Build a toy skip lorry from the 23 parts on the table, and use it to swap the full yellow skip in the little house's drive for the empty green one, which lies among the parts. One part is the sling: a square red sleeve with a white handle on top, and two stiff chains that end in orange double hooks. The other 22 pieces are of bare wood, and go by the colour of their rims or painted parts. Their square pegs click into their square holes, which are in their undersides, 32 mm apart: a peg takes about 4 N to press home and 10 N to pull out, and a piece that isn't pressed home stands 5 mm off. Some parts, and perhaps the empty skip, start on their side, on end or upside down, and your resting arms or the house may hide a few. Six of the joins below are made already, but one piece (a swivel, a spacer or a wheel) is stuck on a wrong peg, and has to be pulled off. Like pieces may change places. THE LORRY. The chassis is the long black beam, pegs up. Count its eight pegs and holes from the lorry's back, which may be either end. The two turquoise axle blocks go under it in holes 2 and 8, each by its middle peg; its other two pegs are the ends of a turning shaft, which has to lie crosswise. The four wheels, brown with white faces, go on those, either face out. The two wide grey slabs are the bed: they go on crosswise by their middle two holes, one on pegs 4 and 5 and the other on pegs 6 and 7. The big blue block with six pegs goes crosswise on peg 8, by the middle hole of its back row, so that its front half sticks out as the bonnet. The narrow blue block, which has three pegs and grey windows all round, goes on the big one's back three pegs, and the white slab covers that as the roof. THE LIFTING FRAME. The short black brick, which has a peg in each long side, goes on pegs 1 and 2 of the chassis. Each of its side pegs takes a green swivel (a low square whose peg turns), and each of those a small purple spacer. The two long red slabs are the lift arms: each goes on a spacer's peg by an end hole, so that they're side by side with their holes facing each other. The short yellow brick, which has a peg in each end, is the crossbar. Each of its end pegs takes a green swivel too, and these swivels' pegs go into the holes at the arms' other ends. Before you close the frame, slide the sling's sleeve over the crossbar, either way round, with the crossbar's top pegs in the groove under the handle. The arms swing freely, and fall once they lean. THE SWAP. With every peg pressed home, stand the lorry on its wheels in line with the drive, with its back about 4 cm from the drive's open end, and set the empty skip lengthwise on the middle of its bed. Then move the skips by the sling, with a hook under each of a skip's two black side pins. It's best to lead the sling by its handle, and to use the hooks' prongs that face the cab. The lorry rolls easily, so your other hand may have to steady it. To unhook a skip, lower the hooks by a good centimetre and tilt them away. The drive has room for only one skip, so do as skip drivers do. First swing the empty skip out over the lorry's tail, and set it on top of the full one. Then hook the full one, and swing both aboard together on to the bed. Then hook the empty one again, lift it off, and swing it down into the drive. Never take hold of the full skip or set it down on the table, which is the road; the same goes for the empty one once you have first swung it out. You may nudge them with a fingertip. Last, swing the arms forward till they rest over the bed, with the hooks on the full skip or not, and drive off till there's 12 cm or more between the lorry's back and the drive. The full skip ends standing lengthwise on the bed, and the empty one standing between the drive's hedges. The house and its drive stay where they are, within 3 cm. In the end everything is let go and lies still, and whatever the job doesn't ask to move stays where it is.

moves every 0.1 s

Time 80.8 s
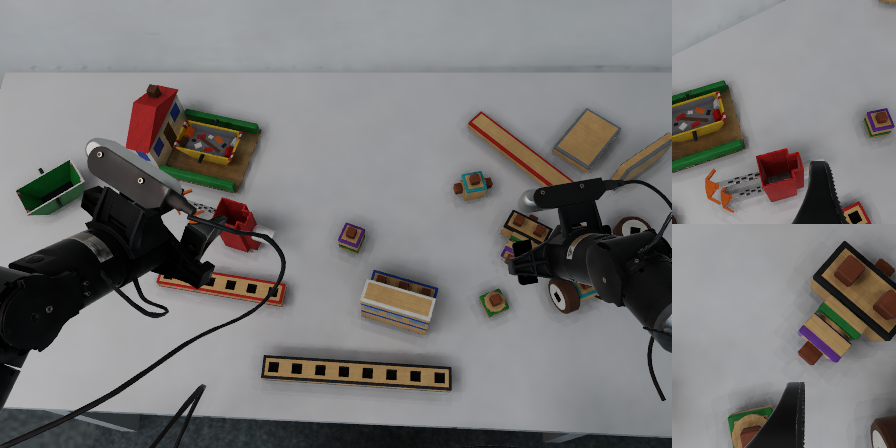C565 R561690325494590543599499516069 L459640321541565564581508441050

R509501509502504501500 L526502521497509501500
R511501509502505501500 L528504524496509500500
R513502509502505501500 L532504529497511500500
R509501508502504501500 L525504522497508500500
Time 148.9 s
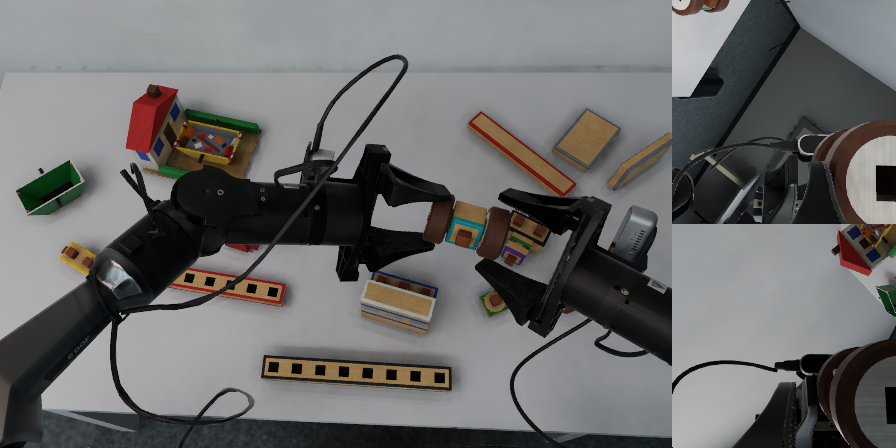C565 R532637310426523563479581445076 L519638313593534512523419554051

R506499495 L501499499
R513496491501500500500
R517493484 L500497498500501499490
R517492477501499499500 L499494497502501499490
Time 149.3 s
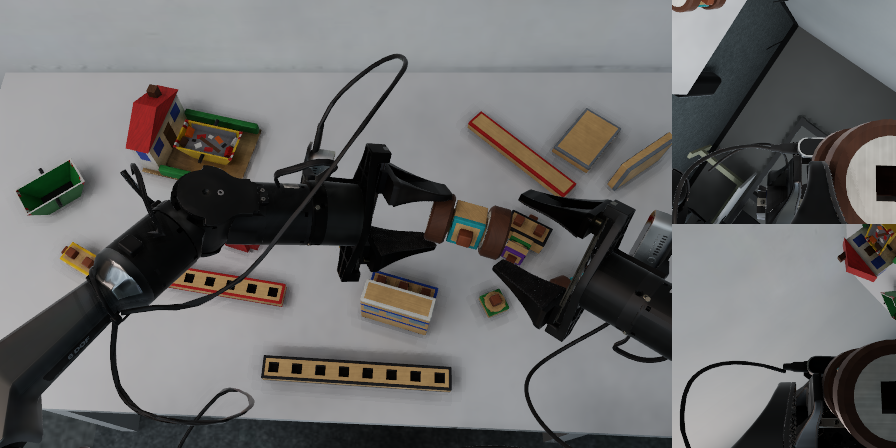C565 R538636308428523565477581446076 L520637313594533512522419554051

R508489476503498498500 L495481492507502498490
R500487479505496497500 L491470488512502497490
R495485484506496497500 L490467487513503497490
R494485486506497497500 L488467485515503498490
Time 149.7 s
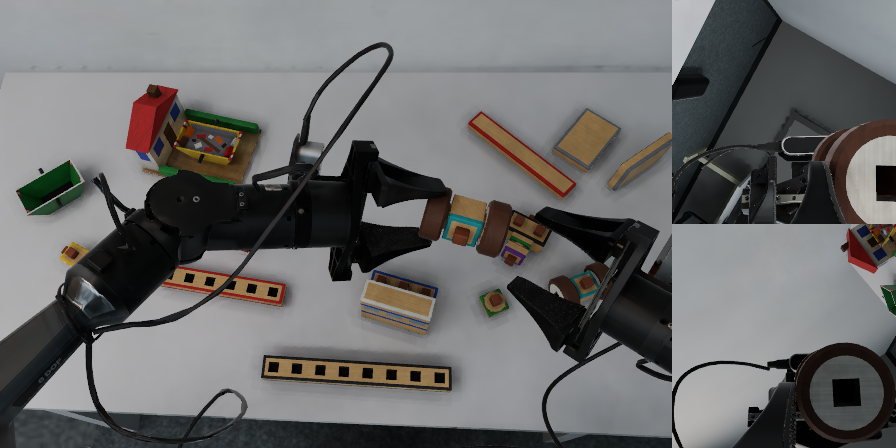C565 R538631302427521565481585451076 L517628310595528514519413545051

R493484486507497498500 L487467482516503498490
R493483486508497498500 L486464480517504498490
R491482485508495498500 L484465478520504499490
R488481483507494498500 L483468476522504501490
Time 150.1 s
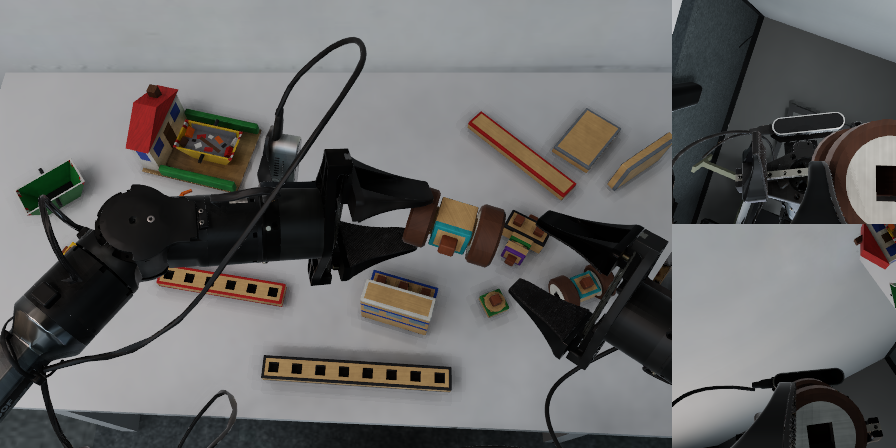C565 R537625299427518566484589458076 L512616304596522515517406528051

R490486486505495498500 L487478483517503502490
R490488488504495499474 L488485484518503503490
R490489489503495499474 L487488484521503505490
R490488489503494500486 L485492483524503507490
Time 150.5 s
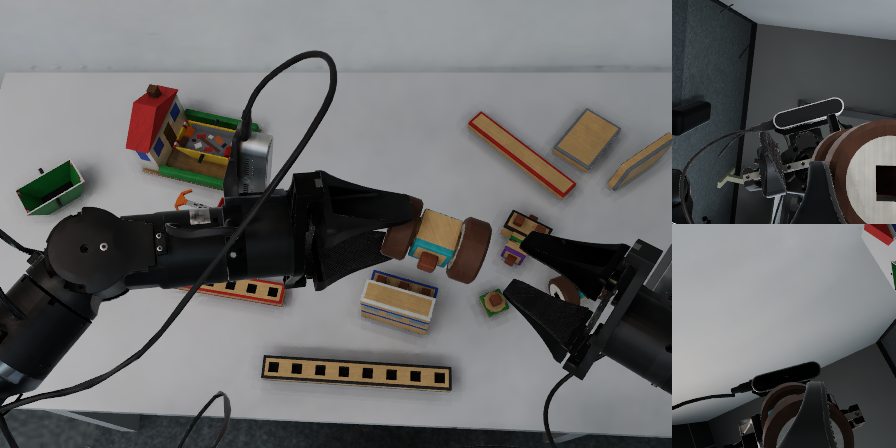C565 R533621295423516561488591461051 L508610298597519517518402507051

R491487491502494500500 L485497484524502509490
R491488492501494500500 L486502486524502510490
R489489491500493501500 L486504488524501510490
R489492493499493501500 L486505492524500511490
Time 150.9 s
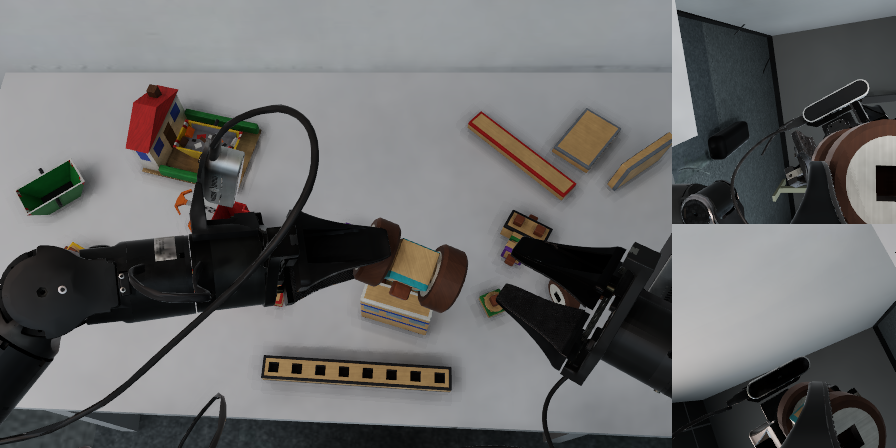C565 R530617292419514556490592462050 L502608293595522520526405481051

R490494496498494501500 L486506494524500511490
R490495498498494501500 L486508497524500511490
R491495500497494501500 L486510499524500512490
R490497502496494500500 L487512501524499512490
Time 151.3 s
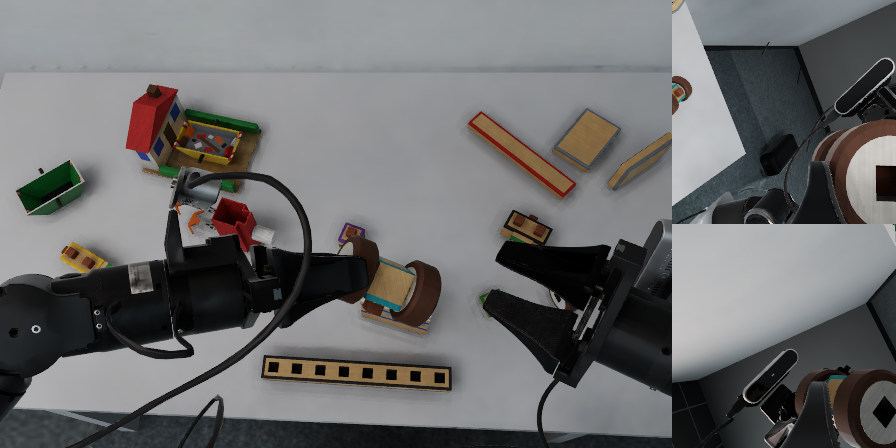C565 R526615290414514549492591460050 L498610290593527525535417457051

R490498502495494500500 L488513503523499513490
R489500503495495500500 L488514505523499513490
R489501504494495501500 L488515506523499513490
R488502505494495501500 L488515507523500514490
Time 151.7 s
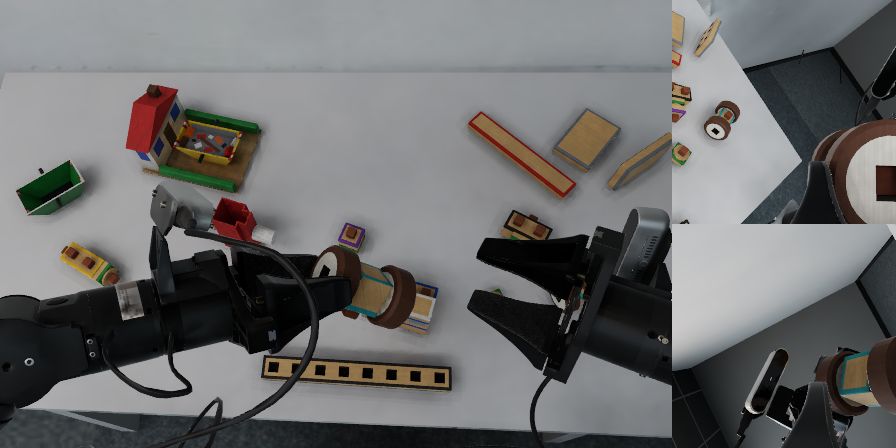C565 R523614291411516542494589454050 L494615290590531531544435439051

R488503505493495500500 L489514508523500514490
R487504505493495500500 L489514509523500514490
R487505506493495500500 L489515509522500514490
R486508507492495499500 L489515510522500515490
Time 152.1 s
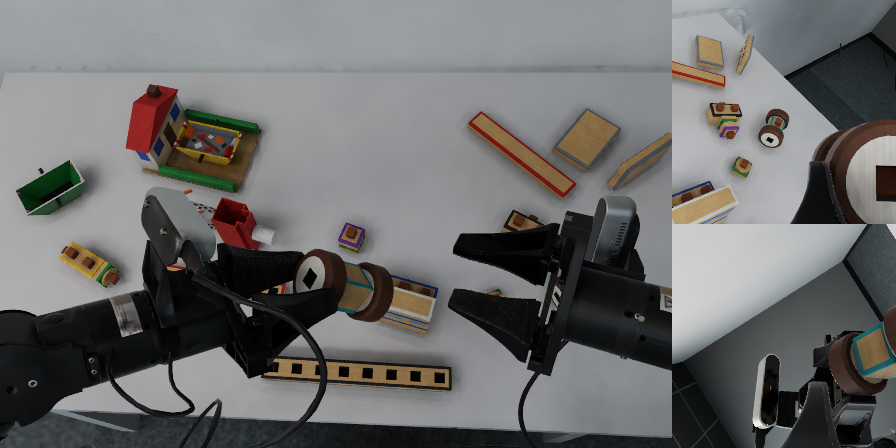C565 R518615292408518535497585447050 L491619292586536537551458425051

R485509508492495499500 L490516511522500515490
R484511508491495499500 L490516512522501515490
R483513509491496498500 L491516513522501516490
R482516509491496498500 L491516512522502516490
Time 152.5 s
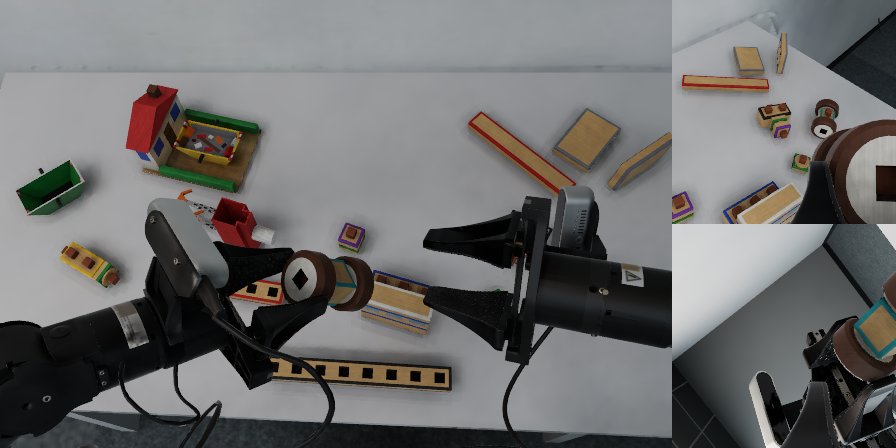C565 R513619294406522527501579439050 L488625294580540544553484417051

R481517509491496497500 L492517512521502516490
R481520509490496497500 L493517512521503516490
R480521509490497496500 L493517513521504516490
R479528510489497495500 L495521514520504517490
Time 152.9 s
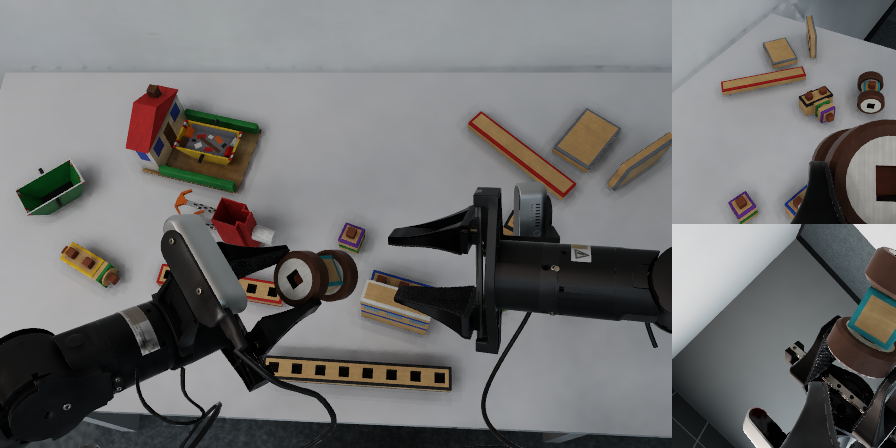C565 R506626297406529520507571430050 L486632297576544549549511414051

R478534512487498494500 L497524514519504518490
R485524509491499496500 L498517512513502513490
R489526510492501496500 L501520512509502511490
R490532511491501495500 L503524512506502511490
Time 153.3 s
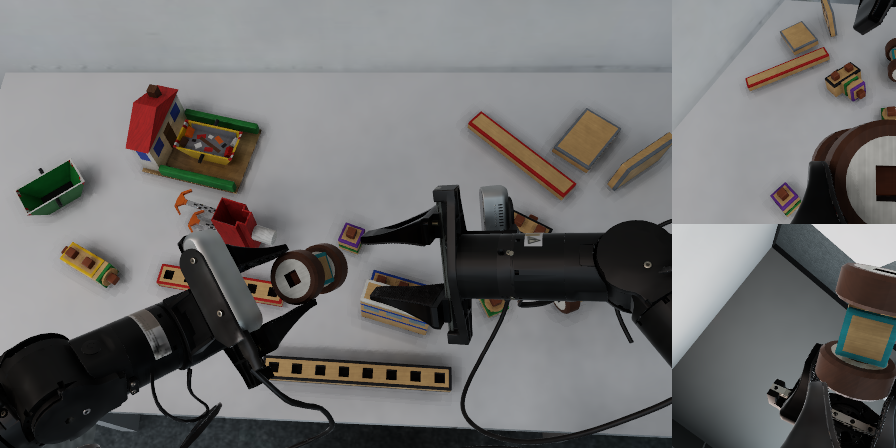C565 R501635301408535515511562422050 L484637299572546552543529415051

R489538512490502493500 L505530512505503512490
R492533509491501494500 L504524511504502509490
R494529506492502495500 L504521509503502508490
R496527504493501495500 L503518508502502507490
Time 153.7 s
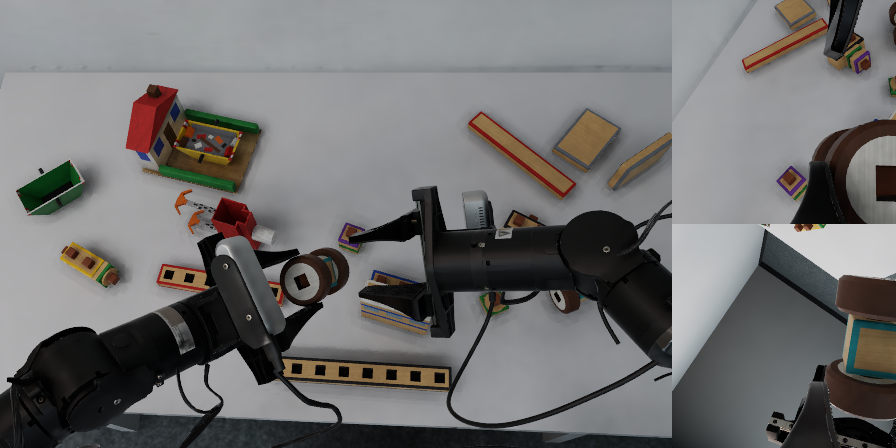C565 R499644304410541513512554417050 L485645301568552551538535414051

R497526503493501495500 L503517508502501506490
R497524503494501496500 L503516507502501505490
R498521501495501496500 L502513507502501504490
R498518501496501497500 L502511506501501504490
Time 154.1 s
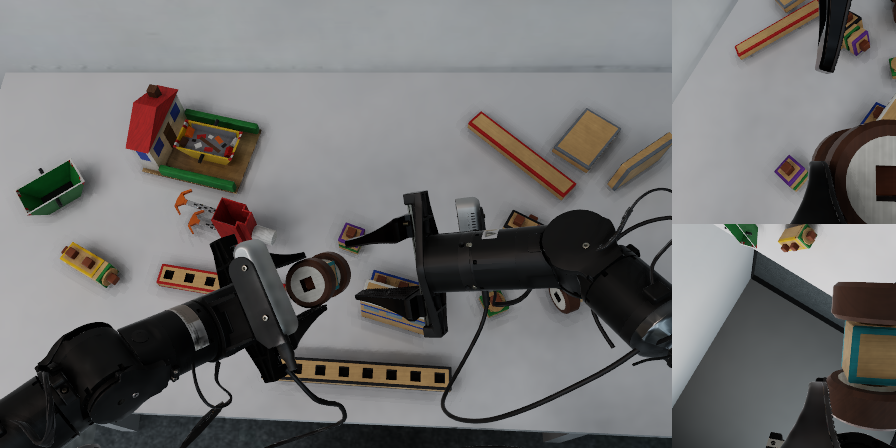C565 R498650306412545512513549414050 L486651302566556550534538414051

R499516500496500497500 L502510506502501504490
R499515500496500497500 L502509505501500503490
R499515500496500498500 L502509505
R499515500496500498500 L502509505501500503490
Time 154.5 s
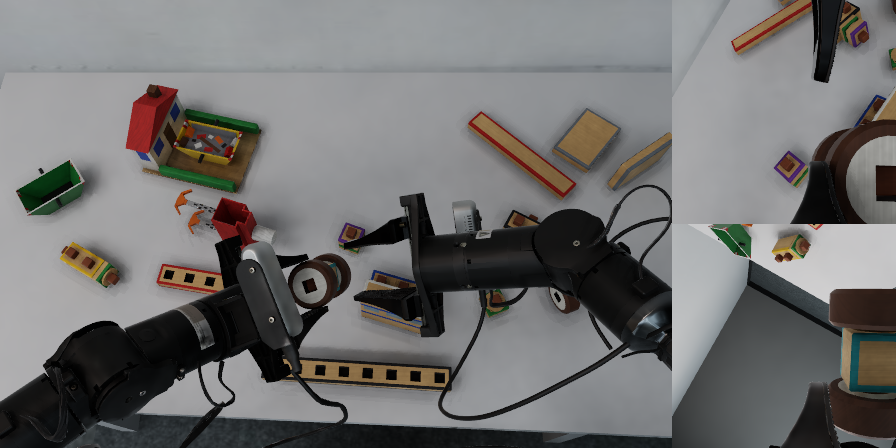C565 R497653306413547511514546413050 L486653302565557550532539414051

R499512499497500498500 L501507505
R499508499 L501505505
R499506499 L501504505
R500506498 L501503504
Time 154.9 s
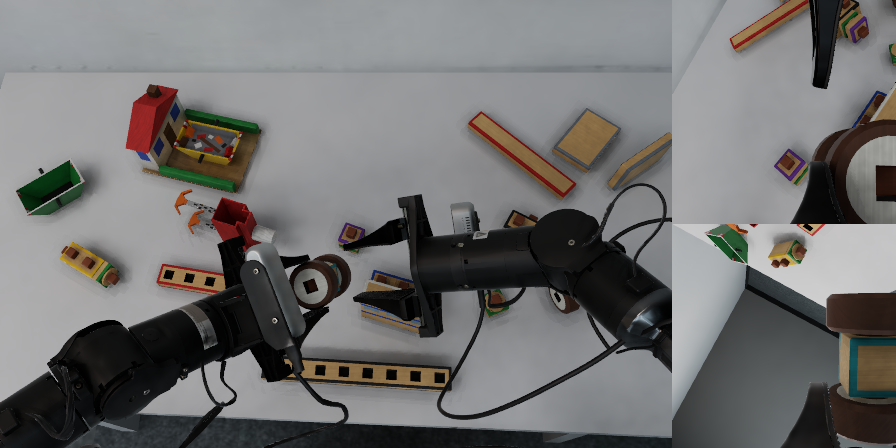C565 R497655306413548511514545412050 L487654302565558550531539414051

R500505498 L501503504
R500505498 L501503504
R500504499 L501502504
R500503499 L500501502
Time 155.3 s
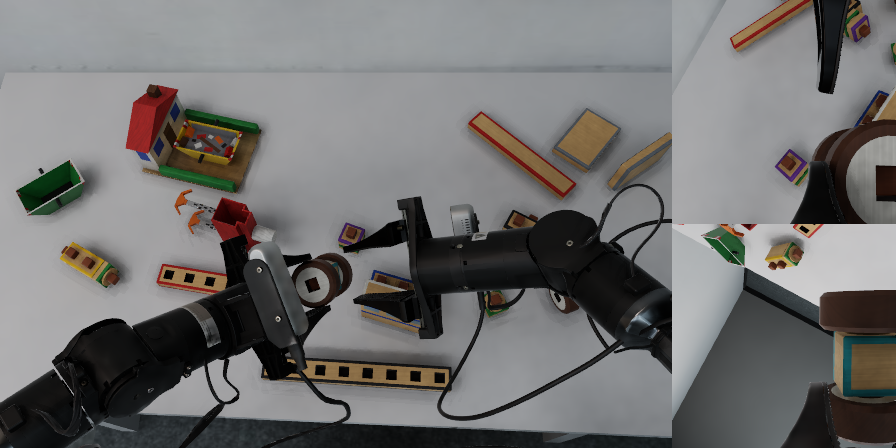C565 R497656306413549510514545412050 L487654303564558550531540414051

hold
hold
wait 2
R501495498505498499500 L499495500500499498490
R502489497511496498500 L498489500500498497490
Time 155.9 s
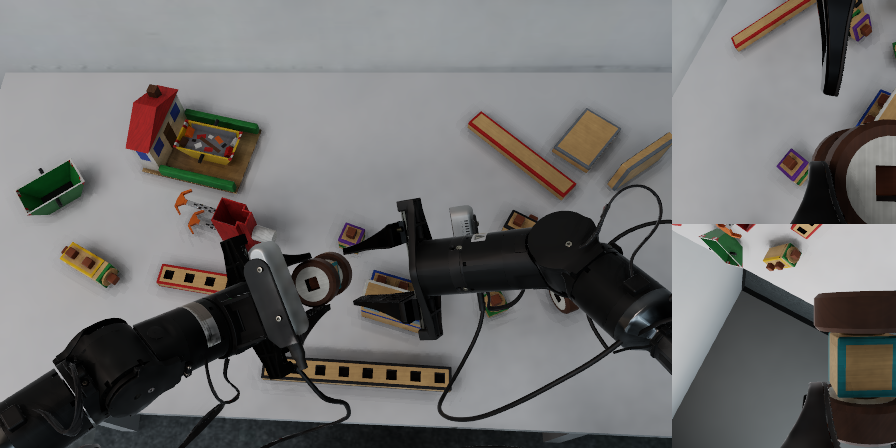C565 R497656306414549510515545412050 L487654303564558550532540414051

R504481495518494496500 L496482499500497494490
R505474494523492496500 L494475498500496492490
R506469494526492496500 L493471498501496492490
R507469495526492496500 L493470497500496491490
